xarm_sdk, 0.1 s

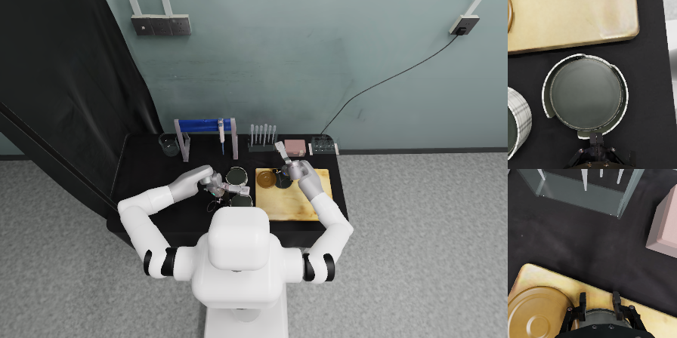R 576 -174 36, 49 21 -85, 39 -92 0, 36. L 367 82 44, -1 -28 -96, -100 5 -1, 0. Camera -153 -29 1329, 49 -1 -87, 2 -100 2
right.set_servo_cartesian([575.5, -173.9, 36.3, 179.9, -32.2, 23.0])
right.set_gripper_position(441)
left.set_servo_cartesian([367.3, 82.0, 43.8, -179.6, -16.5, -93.1])
left.set_gripper_position(0)

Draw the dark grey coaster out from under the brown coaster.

right.set_servo_cartesian([567.5, -176.1, 34.0, 179.8, -32.1, 23.2])
right.set_gripper_position(433)
left.set_servo_cartesian([367.3, 82.0, 43.6, -179.6, -16.6, -93.2])
